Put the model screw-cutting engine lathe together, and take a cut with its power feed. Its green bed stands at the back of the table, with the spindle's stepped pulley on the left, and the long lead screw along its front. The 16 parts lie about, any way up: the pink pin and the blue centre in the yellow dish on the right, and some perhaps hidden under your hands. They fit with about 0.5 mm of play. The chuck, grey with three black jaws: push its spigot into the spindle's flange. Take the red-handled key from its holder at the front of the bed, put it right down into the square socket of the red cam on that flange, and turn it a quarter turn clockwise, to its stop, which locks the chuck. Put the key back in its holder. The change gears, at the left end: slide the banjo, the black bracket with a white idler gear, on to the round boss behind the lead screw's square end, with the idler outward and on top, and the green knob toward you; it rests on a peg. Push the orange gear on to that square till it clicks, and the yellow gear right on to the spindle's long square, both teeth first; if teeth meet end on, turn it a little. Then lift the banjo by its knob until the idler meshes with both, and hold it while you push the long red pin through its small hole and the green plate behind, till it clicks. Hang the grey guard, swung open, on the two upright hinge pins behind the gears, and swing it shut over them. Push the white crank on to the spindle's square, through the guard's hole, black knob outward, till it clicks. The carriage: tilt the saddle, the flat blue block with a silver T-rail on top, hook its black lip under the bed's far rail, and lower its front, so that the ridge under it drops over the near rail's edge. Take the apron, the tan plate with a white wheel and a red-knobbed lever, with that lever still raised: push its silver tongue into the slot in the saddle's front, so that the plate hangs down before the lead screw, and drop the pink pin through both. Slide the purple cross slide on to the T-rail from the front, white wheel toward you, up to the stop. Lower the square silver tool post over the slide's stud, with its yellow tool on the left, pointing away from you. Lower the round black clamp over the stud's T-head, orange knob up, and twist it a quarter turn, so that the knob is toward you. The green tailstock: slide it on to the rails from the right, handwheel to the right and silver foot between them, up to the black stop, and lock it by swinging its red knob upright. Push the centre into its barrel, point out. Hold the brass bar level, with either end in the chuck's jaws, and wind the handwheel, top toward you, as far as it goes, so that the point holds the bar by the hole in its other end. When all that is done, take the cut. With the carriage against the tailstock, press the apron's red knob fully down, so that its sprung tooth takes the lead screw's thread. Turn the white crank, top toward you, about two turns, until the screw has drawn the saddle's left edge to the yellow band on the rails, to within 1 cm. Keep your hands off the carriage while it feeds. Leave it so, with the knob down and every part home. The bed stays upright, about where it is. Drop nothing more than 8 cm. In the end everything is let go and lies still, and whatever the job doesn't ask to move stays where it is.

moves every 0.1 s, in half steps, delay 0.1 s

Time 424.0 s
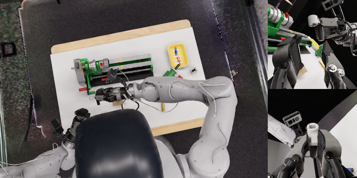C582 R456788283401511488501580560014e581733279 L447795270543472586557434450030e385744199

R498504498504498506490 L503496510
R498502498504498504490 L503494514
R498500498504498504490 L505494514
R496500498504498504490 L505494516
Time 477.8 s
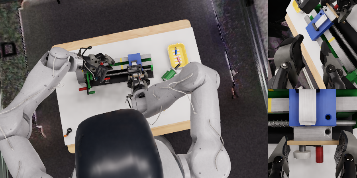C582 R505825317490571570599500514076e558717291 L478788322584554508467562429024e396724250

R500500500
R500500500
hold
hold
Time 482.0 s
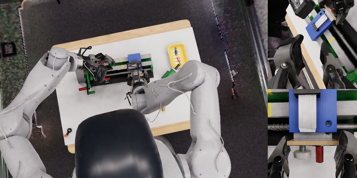C582 R505825319490574566599501514076e557714292 L478788322584554508467562429024e396724250

R500500500
R500500500
hold
hold
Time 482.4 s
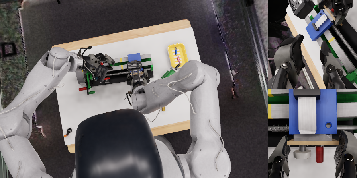C582 R505825320489574567599502514076e557714292 L478788322584554508467562429024e396724250

R500498502
R500498506
R499498508
R499498512
R499498514
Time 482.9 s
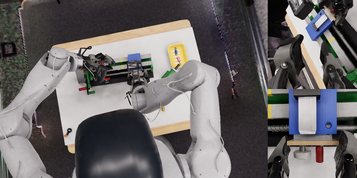C582 R504825320489574566599502514076e557714292 L478788322584554508467562429024e396724250

R500500500
R500500500
hold
hold
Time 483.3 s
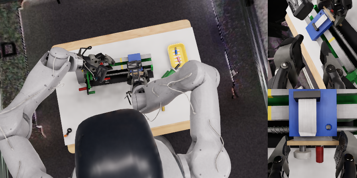C582 R504825320489574567599502514076e557714292 L478788322584554508467562429024e396724250

hold
R500498502
R502498504
R500498506
R499498508
R499498510
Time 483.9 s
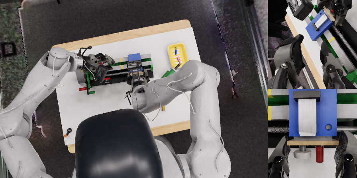C582 R504825320489574566599502514076e557714292 L478788322584554508467562429024e396724250

R500500500
hold
hold
hold
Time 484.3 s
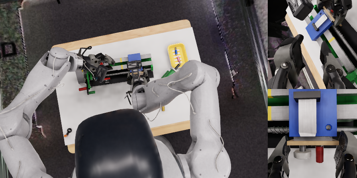C582 R504825320489574567599502514076e557714292 L478788322584554508467562429024e396724250

R502498500
R504496500
R502498500
R502500502
R500500502
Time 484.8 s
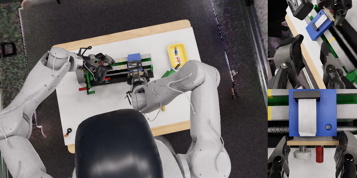C582 R504825320489574567599502514076e557714292 L478788322584554508467562429024e396724250

R500500504
R500498504
R498498504
R500496504
R500496506
R502496506
R502498506
R502498506
R502500506
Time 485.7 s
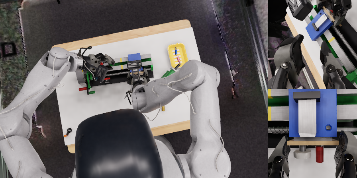C582 R504825321489574566599502514076e557713292 L478788322584554508467562429024e396724250

R500500506
R499500508
R500498506
R500500500
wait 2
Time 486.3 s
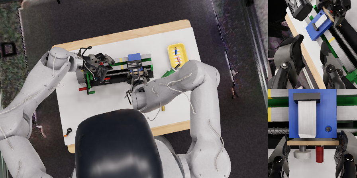C582 R504825321489574567599502514076e557714292 L478788322584554508467562429024e396724250

hold
R500498500
R500496500
R500496502
R500496504
R499496508
R499496508
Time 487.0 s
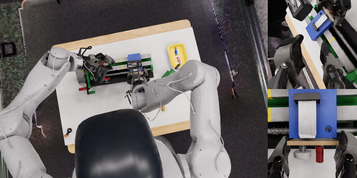C582 R504825321489574567599502514076e556713292 L478788322584554508467562429024e396724250

R499496510
R497496510
R497496510
R497496510
